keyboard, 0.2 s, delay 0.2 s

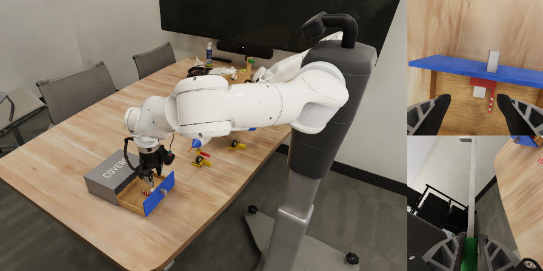R 236 555 958, -26 29 -92, -47 80 38, 14. L -170 649 690, 1 100 8, -33 8 -94, 51. Camera 744, 0 56 83, 100 0 0

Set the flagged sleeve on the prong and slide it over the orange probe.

R> x14 L> f4 s2 e2 j1 x1
